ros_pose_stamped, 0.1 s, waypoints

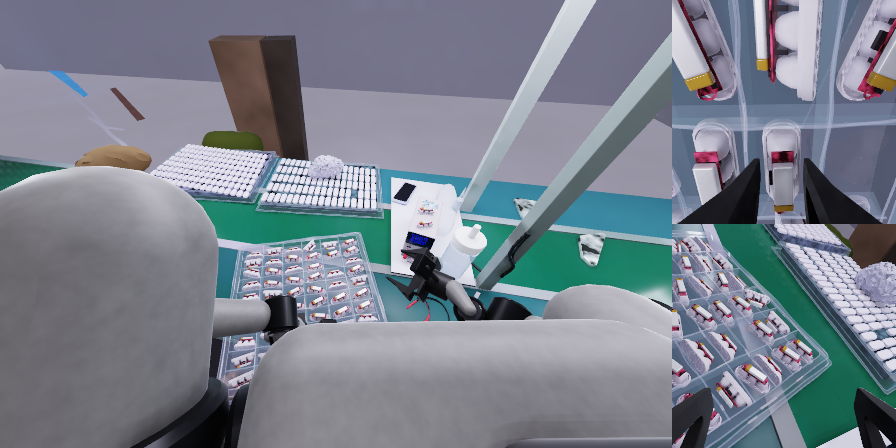R 392 -107 199, 67 68 -29, 73 -55 40, 80. L 245 161 35, -1 -2 -100, -99 -14 2, 24. Base. Camera 60 62 705, 69 -1 -72, -2 -100 0
right_pose: {position: {x: 0.3917, y: -0.1067, z: 0.1990}, orientation: {x: -0.657, y: -0.464, z: -0.584, w: 0.106}}
right_gripper: {position: 0.0796}
left_pose: {position: {x: 0.2451, y: 0.1610, z: 0.0348}, orientation: {x: 0.756, y: -0.655, z: 0.002, w: 0.011}}
left_gripper: {position: 0.0240}
base: {forward: 0.0000, left: 0.0000, turn_left: 0.000}

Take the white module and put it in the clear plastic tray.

right_pose: {position: {x: 0.3917, y: -0.1067, z: 0.1990}, orientation: {x: -0.659, y: -0.463, z: -0.584, w: 0.108}}
right_gripper: {position: 0.0798}
left_pose: {position: {x: 0.2473, y: 0.1574, z: 0.0830}, orientation: {x: 0.758, y: -0.653, z: -0.006, w: 0.010}}
left_gripper: {position: 0.0600}
base: {forward: 0.0000, left: 0.0000, turn_left: -0.001}
